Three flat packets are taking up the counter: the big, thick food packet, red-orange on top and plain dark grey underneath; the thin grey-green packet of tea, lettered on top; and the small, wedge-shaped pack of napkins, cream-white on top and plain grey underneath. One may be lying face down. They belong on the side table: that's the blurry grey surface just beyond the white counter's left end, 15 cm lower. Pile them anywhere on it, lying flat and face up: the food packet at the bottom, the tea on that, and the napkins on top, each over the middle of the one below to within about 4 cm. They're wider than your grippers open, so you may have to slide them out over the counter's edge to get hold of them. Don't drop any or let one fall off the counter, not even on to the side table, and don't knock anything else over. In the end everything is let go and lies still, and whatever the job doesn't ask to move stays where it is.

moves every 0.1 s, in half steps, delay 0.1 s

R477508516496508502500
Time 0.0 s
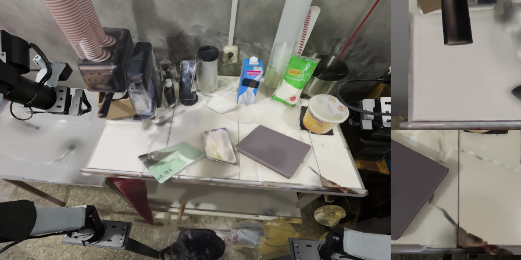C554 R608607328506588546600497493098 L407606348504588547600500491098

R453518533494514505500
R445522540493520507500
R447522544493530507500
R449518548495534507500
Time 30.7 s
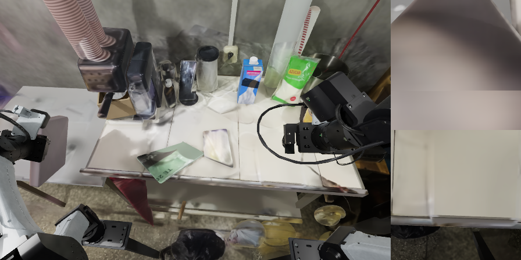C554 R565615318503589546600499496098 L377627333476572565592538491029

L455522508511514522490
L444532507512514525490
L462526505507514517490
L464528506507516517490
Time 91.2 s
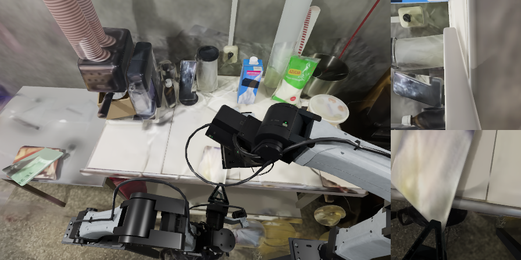C554 R524625315497590543600500507063 L514679312522505597496600496062

L500496514
L498498510
L498500510
L496502509
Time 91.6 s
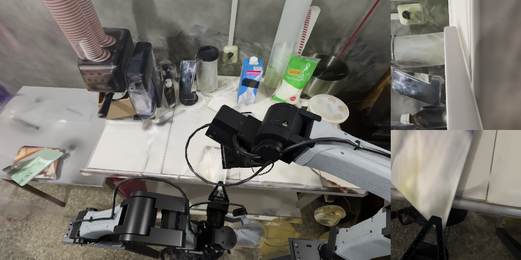C554 R524625315497590543600500507063 L515678313522505598498600496062

L496502509
L497500508
L499500504
hold
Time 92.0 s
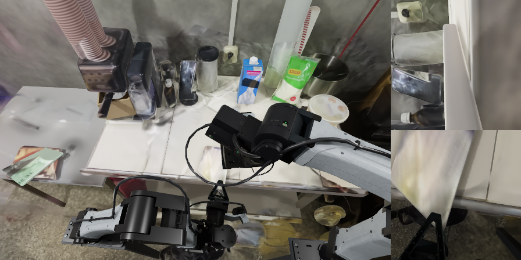C554 R524625315497590543600500507063 L514678314521505598497600496062

hold
hold
hold
L502500501500500500460
L503500502500500500460
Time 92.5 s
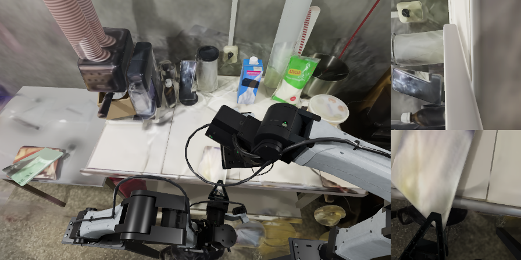C554 R524625315497590543600500507063 L514678315520505598497600496062

L503500502500500500465
L502500501500500500483
L502498501500500500493
hold
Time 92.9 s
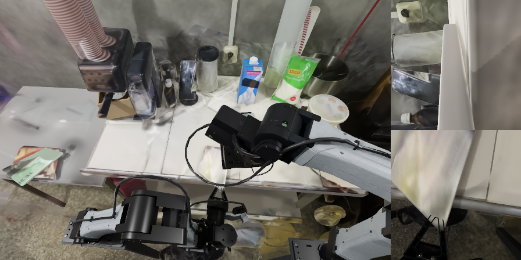C554 R524625315497590543600500507063 L515679315520505598496600496007

L500478500498502496500
L498458499495504494500
L491428499490508490506
L486402500484510481500
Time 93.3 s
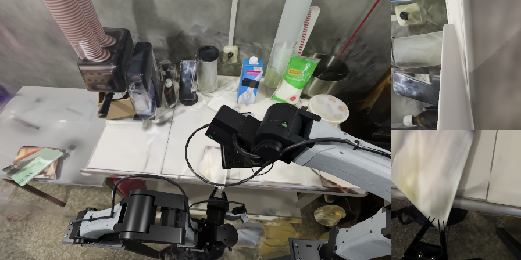C554 R524625315497590543600500507063 L514678315521507597491600495007

L454394507480508473500
L424404515476508471500
L407432520480506476500
L410456520482504480500
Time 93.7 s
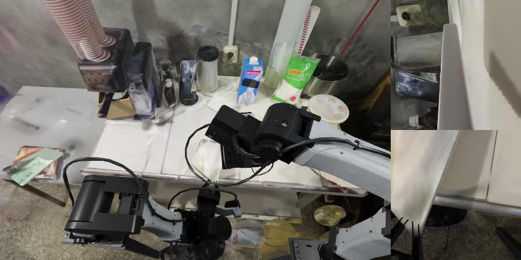C554 R524625315497590543600500507063 L506663317526515595495599486007

L414474518485504490500
L439484511489504492500
L439480511489502492500
L429482511489502495500
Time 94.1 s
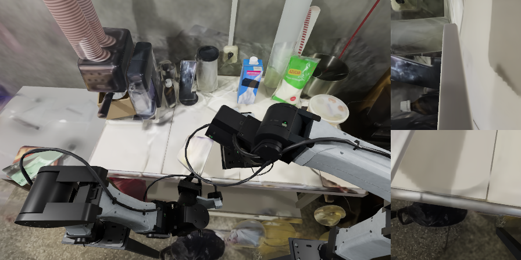C554 R524625315497590543600500507063 L494659320528520594499598479007

L412476517487500494500
L436480511491500491500
L436484511490498493500
L426490511490498498500
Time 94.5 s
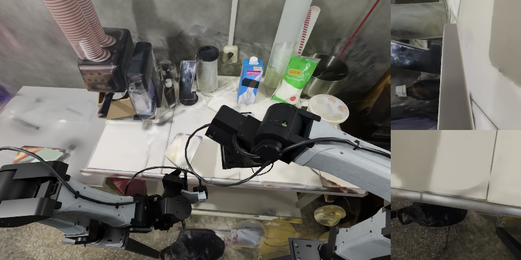C554 R524625315497590543600500507063 L483656322528525593499597474007

L411484516488494496500
L437484510491496491500
L437488510491492491500
L426496511491490496500
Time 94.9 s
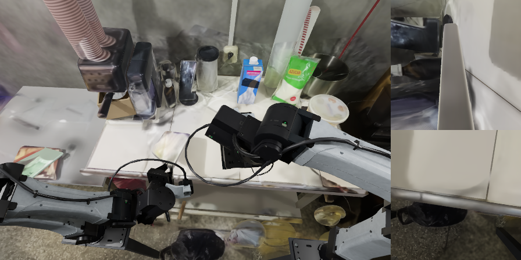C554 R524625315497590543600500507063 L472653325525530592499595469007

L409492514491486496500
L437492510493490493500
L437496510493488493500
L427500510490484498500
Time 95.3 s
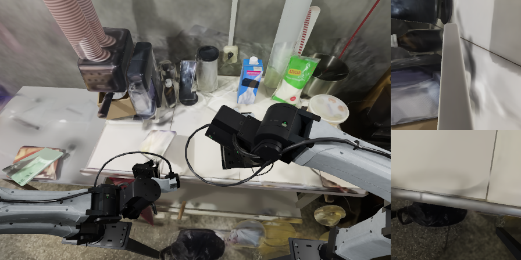C554 R524625315497590543600500507063 L461650328519534592501594465007

L410496513491480496500
L440494509494486491500
L440494509494484491500
L427502510491482499500
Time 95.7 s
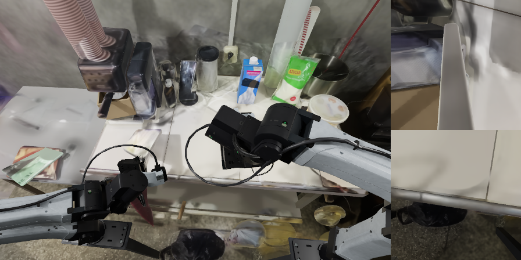C554 R524625315497590543600500507063 L449649330511538592505592461007

L415494513491476496500
L445492508495484494500
L448490508493484495500
L439486511493480495500
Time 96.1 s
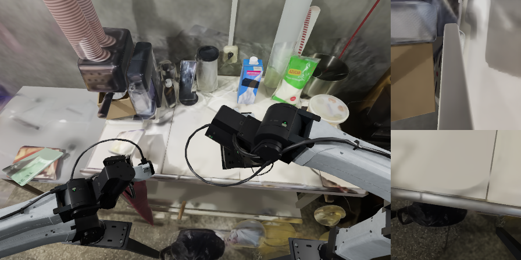C554 R524625315497590542600500507063 L436649332499543590509590457007

L422480516493476495500
L450478512499484494500
L450480509498486496500
L441486507495484497500
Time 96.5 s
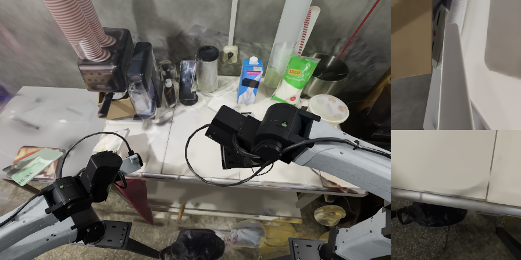C554 R524625315497590542600500507063 L425648335486547587517588456007

L423482509495478497500
L451482507497488498500
L454486507497490498500
L444490507495486497500
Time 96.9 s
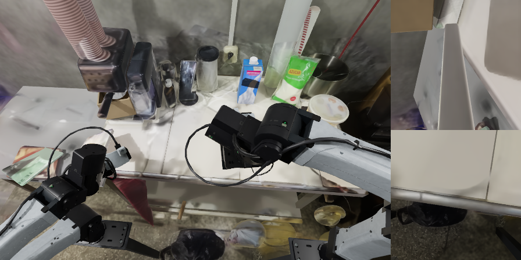C554 R524625315497590542600500507063 L412648336474550583524586455007

L427490507496480495500
L457484506501490496500
L461488507501492496500
L448492508501488496500
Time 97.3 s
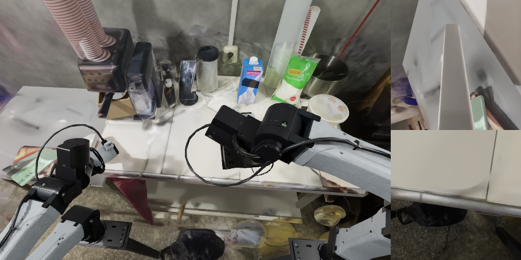C554 R524625315497590542600500507063 L400648336463553576531584456007

L428496505500480497500
L455498505500490500500
L457504502501494498500
L448510498504490498500
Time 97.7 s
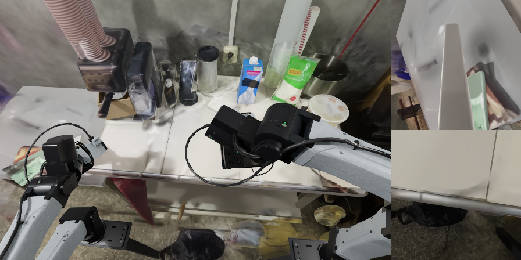C554 R524625315497590542600500507063 L389648337454554571537584460007

L431522491501484498500
L460532491497494498500
L461542490496500495500
L453542491500500493500
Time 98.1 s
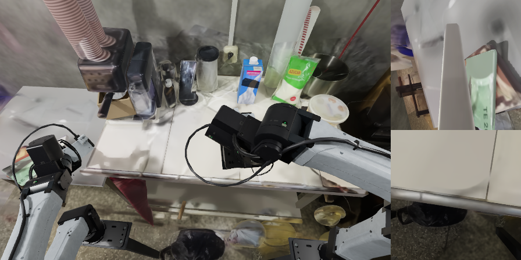C554 R524625315497590542600500507063 L377648336446552566542585468007

L440546487501498491500
L470544491499506492500
L473542493502512490500
L462538495508514489500
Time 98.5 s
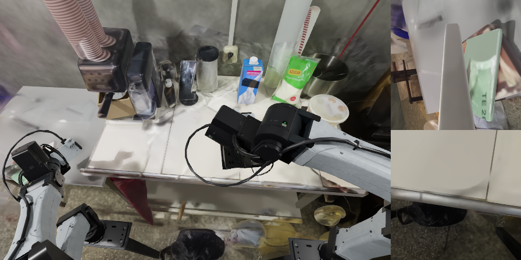C554 R524625315497590542600500507063 L365653333443552563546585472007

L449540493509512487500
L480542498505516486500
L482538502508520486500
L467530501514520488500
